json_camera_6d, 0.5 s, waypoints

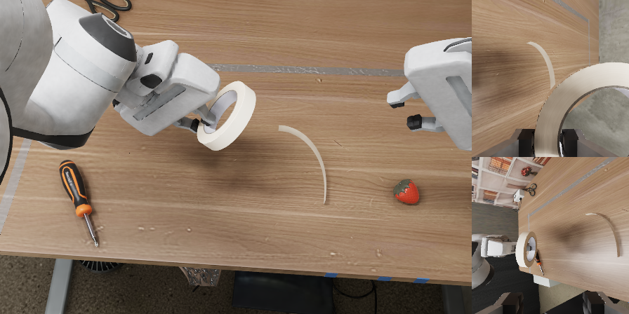R 231 -62 659, -75 15 64, 63 46 63, 48. L -57 -58 813, 74 48 46, 63 -28 -72, 21. Camera 869, 0 -50 -86
{"right": {"position": [0.231, -0.062, 0.659], "rotation": [0.199, -0.875, 0.442, 0.629, 0.460, 0.627], "gripper": 0.048}, "left": {"position": [-0.057, -0.058, 0.813], "rotation": [0.216, -0.829, 0.516, 0.633, -0.283, -0.720], "gripper": 0.021}}

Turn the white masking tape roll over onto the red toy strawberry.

{"right": {"position": [0.202, -0.080, 0.669], "rotation": [0.221, -0.856, 0.468, 0.234, 0.513, 0.826], "gripper": 0.048}, "left": {"position": [0.052, -0.059, 0.772], "rotation": [0.222, -0.841, 0.493, 0.223, -0.449, -0.865], "gripper": 0.000}}
